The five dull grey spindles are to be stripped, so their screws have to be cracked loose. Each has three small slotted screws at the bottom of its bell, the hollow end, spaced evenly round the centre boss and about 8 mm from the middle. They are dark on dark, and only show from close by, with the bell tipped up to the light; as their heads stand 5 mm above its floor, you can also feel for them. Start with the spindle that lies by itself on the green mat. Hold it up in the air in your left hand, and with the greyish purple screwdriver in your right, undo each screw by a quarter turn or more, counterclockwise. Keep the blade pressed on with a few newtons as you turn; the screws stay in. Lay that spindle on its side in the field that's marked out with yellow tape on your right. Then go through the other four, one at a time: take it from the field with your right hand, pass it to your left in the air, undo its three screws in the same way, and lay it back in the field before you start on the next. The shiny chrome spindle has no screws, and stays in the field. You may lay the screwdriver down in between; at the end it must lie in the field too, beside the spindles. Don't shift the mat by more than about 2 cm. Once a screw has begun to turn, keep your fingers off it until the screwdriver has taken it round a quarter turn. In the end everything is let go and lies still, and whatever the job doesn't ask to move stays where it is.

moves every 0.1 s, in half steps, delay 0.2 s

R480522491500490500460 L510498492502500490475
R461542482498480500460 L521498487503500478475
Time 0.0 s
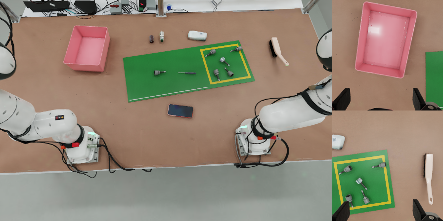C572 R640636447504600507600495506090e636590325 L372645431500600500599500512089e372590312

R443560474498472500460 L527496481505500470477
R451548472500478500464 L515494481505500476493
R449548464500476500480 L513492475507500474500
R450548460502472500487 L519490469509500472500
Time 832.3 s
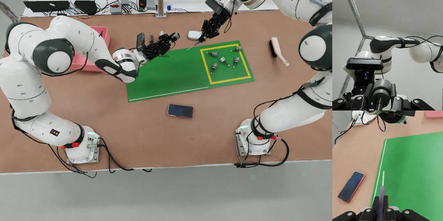C572 R550682409442570458469528591010e627593332 L516663400582445516504477403030e402609337

R500398510495512480490 L496504500
R500390510495514478490 L496504498
R498406512497510482490 L496502498
R490402510497512480490 L494502498
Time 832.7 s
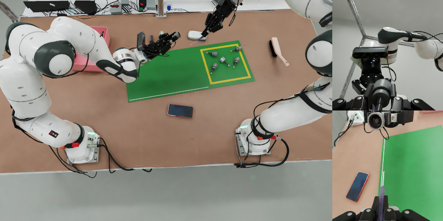C572 R552671408446574461478532592010e628591326 L516662400582446516505478403030e403608335

R484400507495514478490 L496502500
R480402507495514478490 L496500500
R464412504497510484490
R452426502498506490490
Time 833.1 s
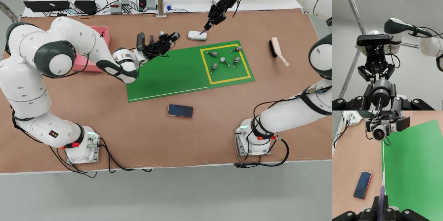C572 R553659408451579463487536593010e628590323 L516663400582446516504477403030e403608335

R444446502498502494490
R444462500 Le508498490
R448470504 Le510498490
R460476508
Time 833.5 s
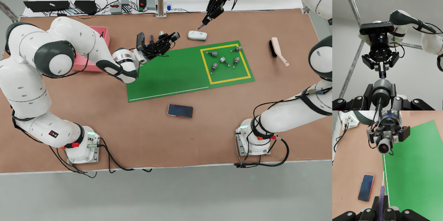C572 R547651407453581464492536593010e627590323 L515663400582446517504477403030e404608335

R461478514 L504502496
R463478516 L504500496
R461478516 L500502500
R461478516 L500502502
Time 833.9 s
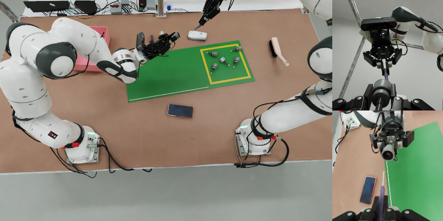C572 R544650405454581464492537593010e626590323 L516662400582446516504477403030e405608334

R459478516
R459478518
R463478518
R469480521
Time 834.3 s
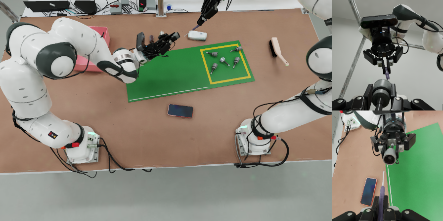C572 R541650404454581463491537592010e626590323 L515663400582446517504477403030e405608334

R473480521
R475482521
R477482521
R479480521
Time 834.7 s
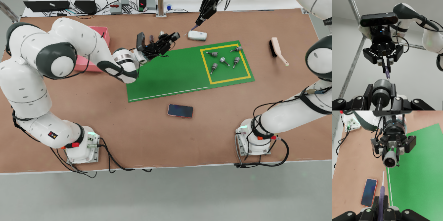C572 R540649404454581463492538592010e625591324 L516663400582446516504477403030e405608334

R483480517
R491478514
R498480506
R502484500
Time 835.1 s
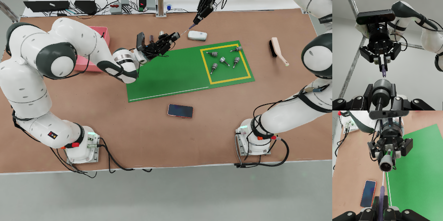C572 R537649406455581463493538592010e624591326 L516663400582446516504477403030e405608334

R504492496
R504498496
R504502496
R504502496
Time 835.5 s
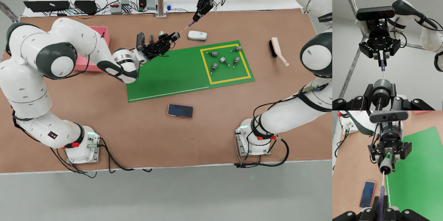C572 R536647407454581464492537593010e624592327 L516663400582446516504477403030e405608334

R504502496
R504502496
R504502496
R504502496
R504502498
R504502498
R504502498
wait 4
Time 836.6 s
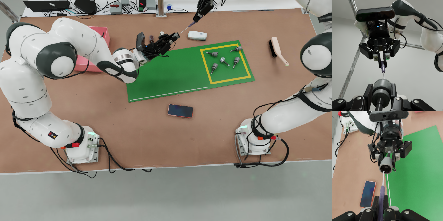C572 R537647407455581463493538592010e624592327 L516663400582446516504477403030e405608334

hold
hold
hold
hold
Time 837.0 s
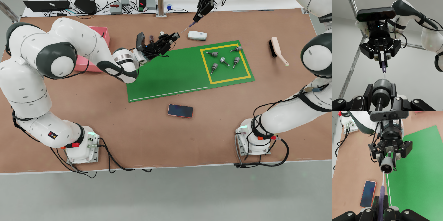C572 R537647406455581463493538592010e624592327 L516663400582446516504477403030e405608334

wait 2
R494504504
R490508504
R486510501
R482512501
R480510497
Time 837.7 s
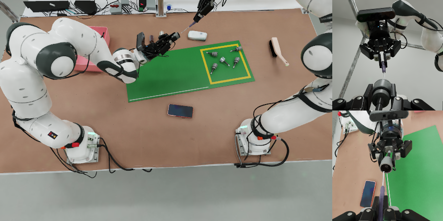C572 R537647407455581464493537592010e624592327 L516663400582446516504477403030e405608334

R478508497
R478506495
R480504493
R482502491
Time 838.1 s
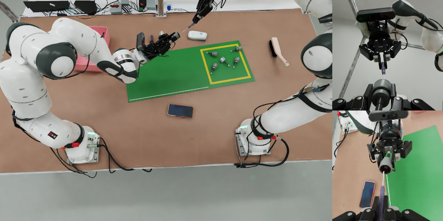C572 R536648406455581464493537593010e624592327 L516663400582446516504477403030e405608334

R482500491
R484500491
R484500491
R486500493
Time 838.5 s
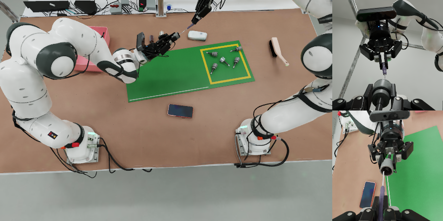C572 R535649405455581463492537592010e624592327 L516663400582446516504477403030e405608334

R486502493
R486502495
R486500495
R486500495
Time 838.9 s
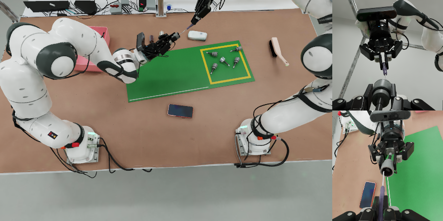C572 R534649405455581463492537592010e623592326 L516663400582446517504477403030e405608334

R488498496
R488498496
R488498496
R490498496
R492500496
R496500498
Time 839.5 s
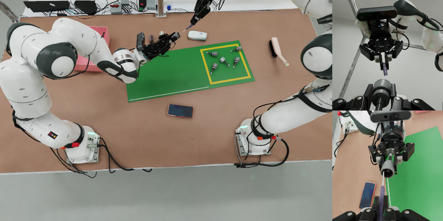C572 R534649405455581464492537593010e623592326 L516663400582446516504477403030e405608334

hold
hold
hold
hold
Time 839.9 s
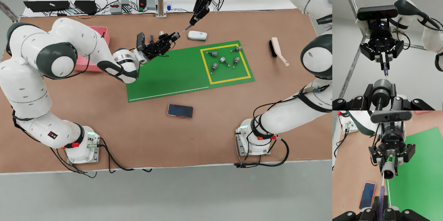C572 R533650404455581464492537593010e623592326 L516663400582446516504477403030e405608334

R498498502
R498500502
hold
R496502502
R496502502
R494504500
R494504500
R492504500
R492504500
R492504500
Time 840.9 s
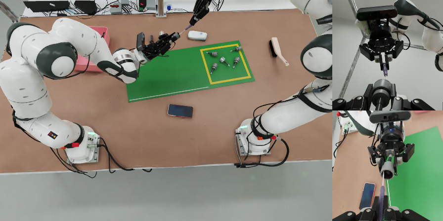C572 R533650405455582464493537593010e623592326 L516663400582446516504477403030e405608334

R494502500
R496502500
R496500502
R496500502
R496500502
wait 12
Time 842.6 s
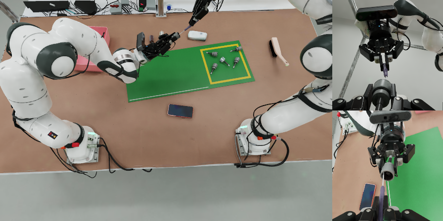C572 R532650404454581464493537592010e623592326 L516663400582446516504477403030e405608334

R504494502
R510492504
R514488505
R516486503
R514488501
R512488497
R510492492
R508494492
